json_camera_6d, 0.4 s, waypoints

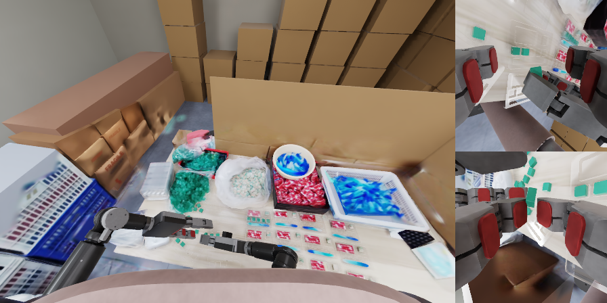R -117 425 748, -73 24 64, 66 49 57, 16. L -127 389 768, 64 42 64, 74 -56 -37, 106. Base. Camera 943, 1 -68 -73
{"right": {"position": [-0.117, 0.425, 0.748], "rotation": [0.178, -0.838, 0.516, 0.657, 0.492, 0.572], "gripper": 0.016}, "left": {"position": [-0.127, 0.389, 0.768], "rotation": [-0.203, -0.716, 0.668, 0.742, -0.558, -0.372], "gripper": 0.106}, "base": [0.000, 0.000, 0.000]}

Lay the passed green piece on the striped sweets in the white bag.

{"right": {"position": [-0.100, 0.415, 0.731], "rotation": [0.170, -0.838, 0.518, 0.657, 0.488, 0.575], "gripper": 0.016}, "left": {"position": [-0.143, 0.376, 0.755], "rotation": [-0.208, -0.714, 0.669, 0.738, -0.563, -0.371], "gripper": 0.106}, "base": [0.000, 0.000, 0.000]}
